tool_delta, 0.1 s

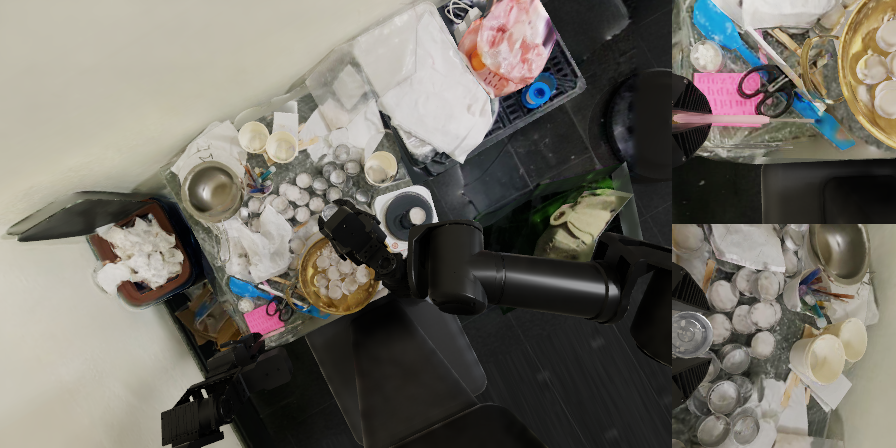R -16 675 25, -49 75 45, 68 0 74, 37. L -180 679 -256, 9 99 8, 39 4 -92, 7. Camera 762, -1 100 0, 100 1 0

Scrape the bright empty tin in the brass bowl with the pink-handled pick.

R492480486521501476489 L517477482510497511493
